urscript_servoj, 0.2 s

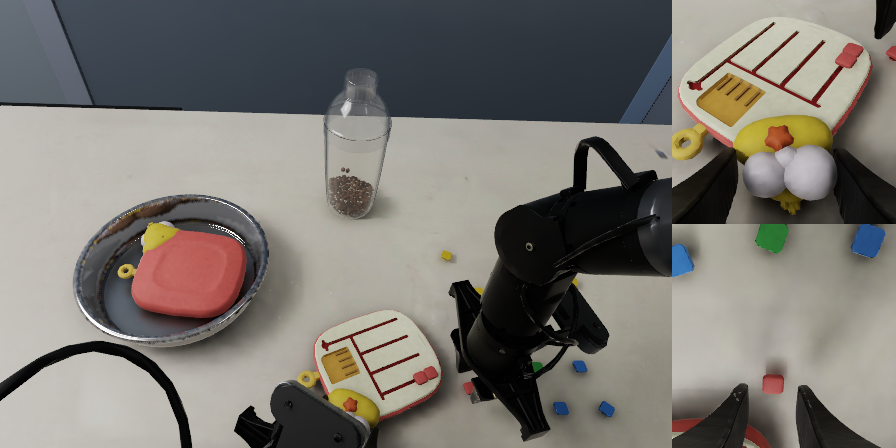R joints 35 101 -46 5 46 102, 221 -165 27, 1 0 -100, -96 -27 -1, 26. L joints -83 120 -34 -65 -51 9, 169 -20 23, 73 -42 -54, -50 -87 -1, 56. Camera 0 7 509, 68 -2 -73, 3 -100 4
servoj([0.6153, 1.7575, -0.8089, 0.0816, 0.7980, 1.7793]) # right
rq_move(188) # right
servoj([-1.4549, 2.0941, -0.5900, -1.1332, -0.8932, 0.1624]) # left
rq_move(113) # left

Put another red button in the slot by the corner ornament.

servoj([0.6153, 1.7576, -0.8089, 0.0803, 0.7980, 1.7807]) # right
rq_move(186) # right
rq_move(214) # left
